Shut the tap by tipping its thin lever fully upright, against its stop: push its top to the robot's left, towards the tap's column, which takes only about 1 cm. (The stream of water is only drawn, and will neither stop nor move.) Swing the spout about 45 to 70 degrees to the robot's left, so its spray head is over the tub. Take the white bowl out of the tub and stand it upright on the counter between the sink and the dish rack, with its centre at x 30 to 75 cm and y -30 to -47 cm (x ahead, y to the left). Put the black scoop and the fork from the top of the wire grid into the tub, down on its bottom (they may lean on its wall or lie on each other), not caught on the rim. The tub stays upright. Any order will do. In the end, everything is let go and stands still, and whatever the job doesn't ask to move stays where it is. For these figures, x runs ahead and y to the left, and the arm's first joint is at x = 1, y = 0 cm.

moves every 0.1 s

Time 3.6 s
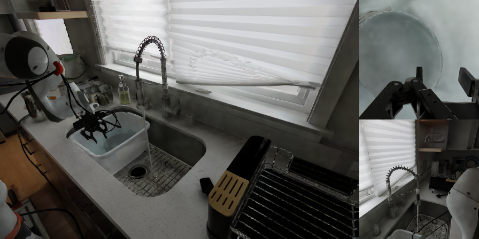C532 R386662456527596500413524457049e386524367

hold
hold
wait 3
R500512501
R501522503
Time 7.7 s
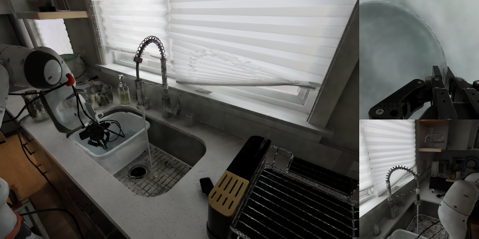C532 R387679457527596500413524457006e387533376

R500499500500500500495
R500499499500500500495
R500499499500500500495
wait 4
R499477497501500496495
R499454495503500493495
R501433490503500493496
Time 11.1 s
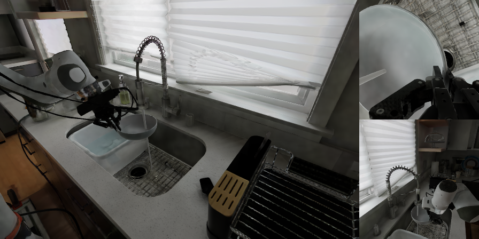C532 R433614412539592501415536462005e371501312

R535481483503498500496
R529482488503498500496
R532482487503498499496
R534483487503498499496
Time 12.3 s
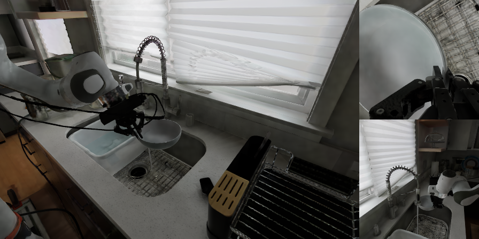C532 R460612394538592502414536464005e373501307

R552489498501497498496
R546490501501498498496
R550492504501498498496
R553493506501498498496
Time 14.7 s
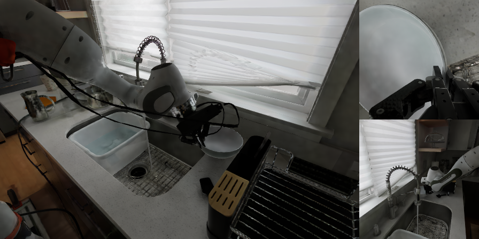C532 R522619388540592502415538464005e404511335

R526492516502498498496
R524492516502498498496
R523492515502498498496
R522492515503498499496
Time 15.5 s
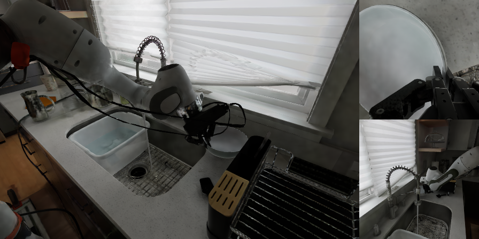C532 R527620389541591502415539464004e407513338

R512491514502499499496
R511491513502499499496
R510492511
R507495507
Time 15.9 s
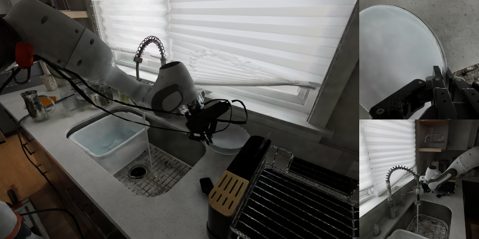C532 R530617392542591504416541464004e408513338

R503498503
hold
R498501499
R498501498
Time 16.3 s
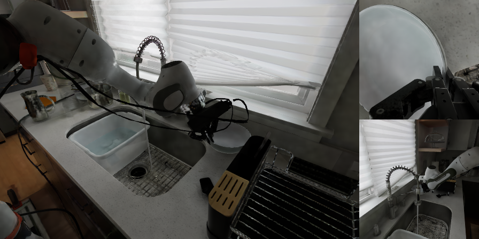C532 R531617393542591504416540464004e409514339

R498500499
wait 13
R498506499
R497511499
R497514499
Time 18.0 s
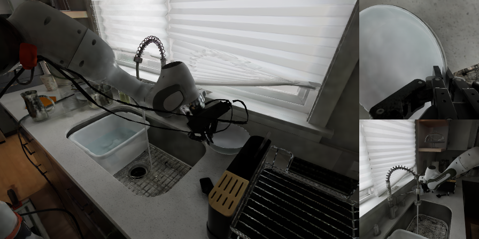C532 R530619392541591504416540463005e409514339

R498514499
R501514500
R503513501
R504514502
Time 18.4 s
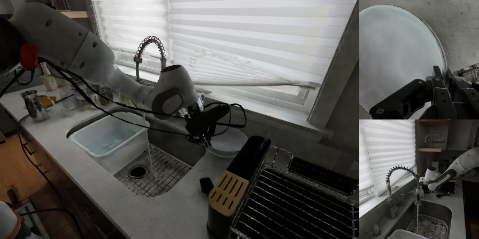C532 R528621392540592504415538463005e409514339

R504513502
R504512502
R504511502
R505509502
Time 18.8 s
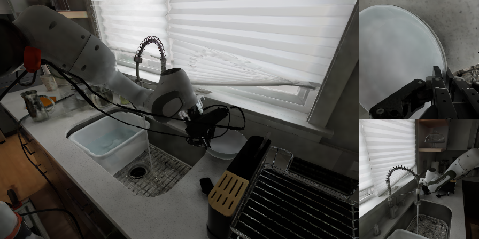C532 R528624391540592504415538463005e409515340

R505507502
R505505502
R505505502
R505504502
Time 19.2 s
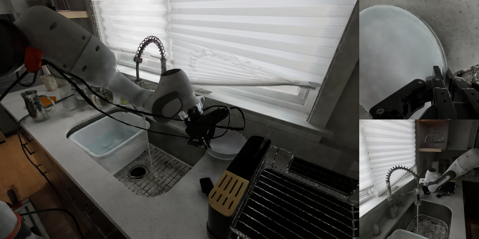C532 R528624392540592504416538463005e410515340

R505504502
R505504502500501498528
R504504501500500498528
R503502500499500499526
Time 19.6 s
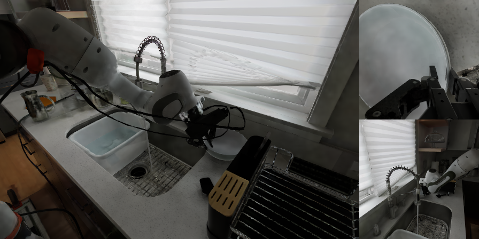C532 R529624393542590506416541464019e410515340

R500504497498500500517
R499505496498500501509
R499505496
R499504497
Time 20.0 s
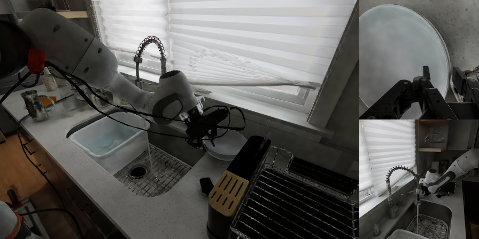C532 R529625393542590505416541464032e410515341

R499503498
hold
hold
hold
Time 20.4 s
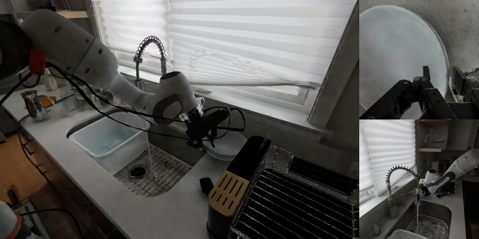C532 R529626392542591504416541463032e411516341

hold
hold
hold
hold
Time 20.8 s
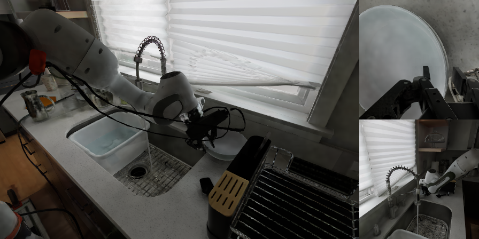C532 R529626392542591504416540463032e410516341

hold
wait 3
R490480497
R481460494499500500500
R477450484492503501500
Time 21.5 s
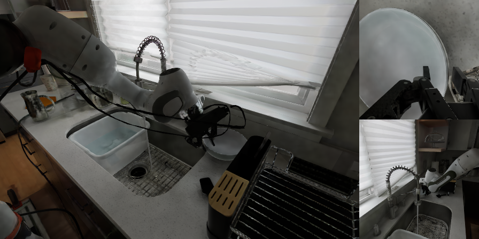C532 R528621391542591502416540463032e409514339

R473448476486506502500
R475461465481508503507
R480476460479509504507
R487495456480509504509
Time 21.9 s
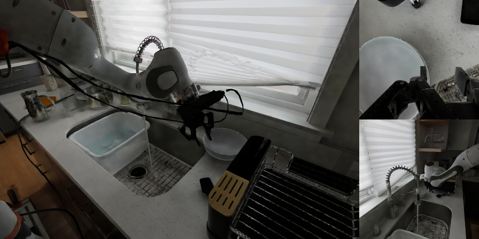C532 R522609380538590481412529463040e402509335

R492508455481509503500
R496513462484507503500
R498517464485506502500
R499520466485505502500
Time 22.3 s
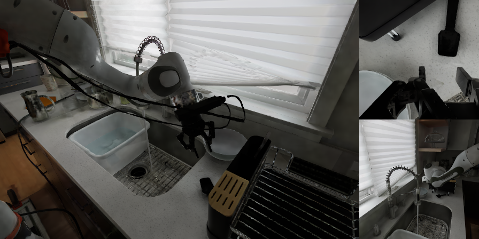C532 R520611366533586462408520467043e403510335

R500521467486505502500
R500517477489503502500
R500516482491503502506
R501513485492502501506
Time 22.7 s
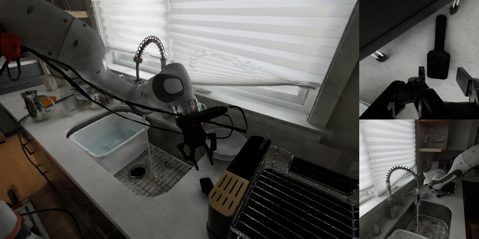C532 R520616356529582451406515469046e405512338

R501512487493502501500
R501511488493502501500
R501510491494502501500
R501509494495501501500
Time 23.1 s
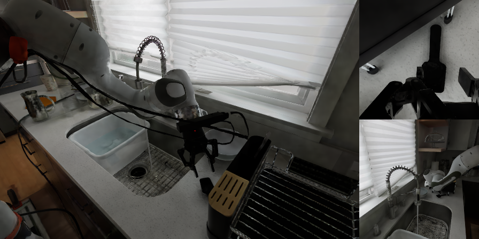C532 R520618351527579445405512471049e407513339

R501508496496500501500
R501508496496500501500
R500508496496500500500
R500507496496501500500
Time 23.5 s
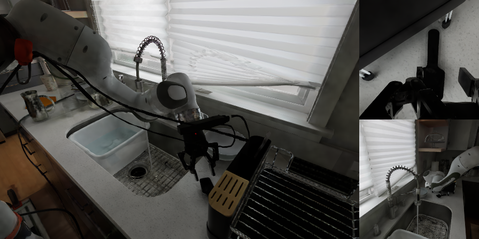C532 R520620348526577441405510472049e408514340

R500506499
R500505502
R501504504
R501503504
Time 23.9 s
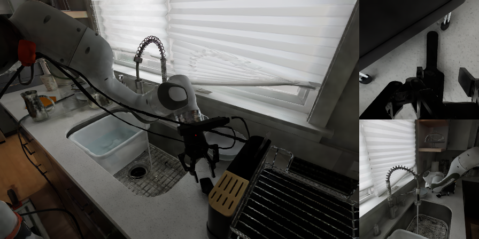C532 R520620348525576440404510472049e408515341

R500503504
R500502502
hold
hold
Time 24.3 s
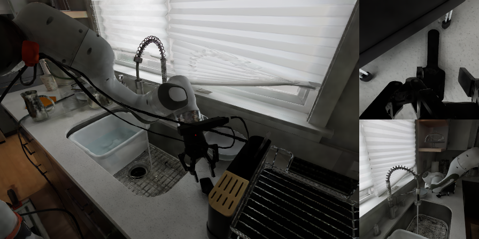C532 R520621349526575439405510472049e408515342

hold
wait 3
R504509492501499500500
R508515486501499499500
R511521481502499498500
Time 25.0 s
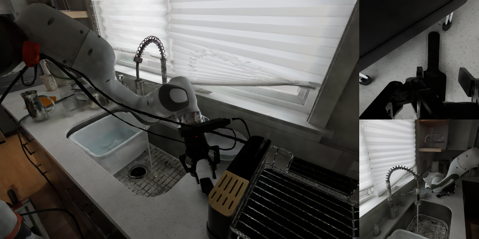C532 R521622347525575439404510472049e409516342

R509519484502499498500
R508518485
R506516488
R506515490
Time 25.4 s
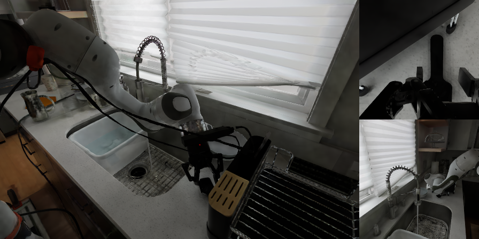C532 R523627342526575439404511473049e411517343

R505514491
R505513491
R505513492
R504512492
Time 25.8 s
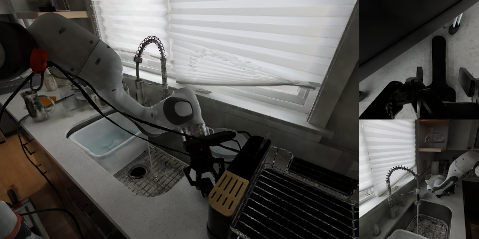C532 R524629340526575439404511473049e412518343

R504512492
R504511493
R503508495
R502506496
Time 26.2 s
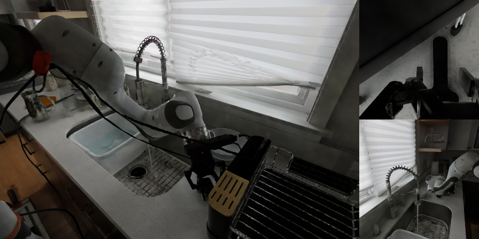C532 R525631339526575439404511473049e413519344

R501505498
R501504498
R501504498
R500504498
